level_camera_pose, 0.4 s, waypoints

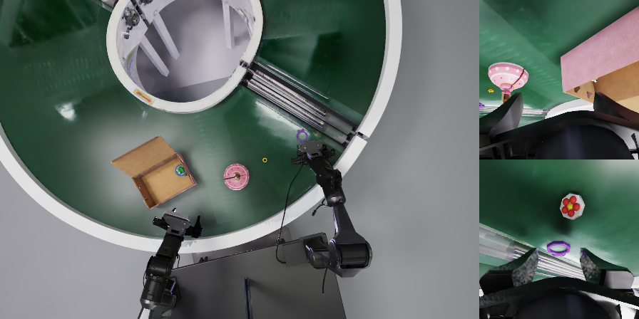R 268 1144 96, -12 84 52, -98 0 -22, 59. L -180 1033 -152, 14 76 63, -97 -4 26, 80. Camera 1189, 1 100 4, 100 -1 0
R567786274488584552402500478059 L455758212514576563403496526080

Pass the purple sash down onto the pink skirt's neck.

R564786285495584554400500491060 L455758212513576563403496526080
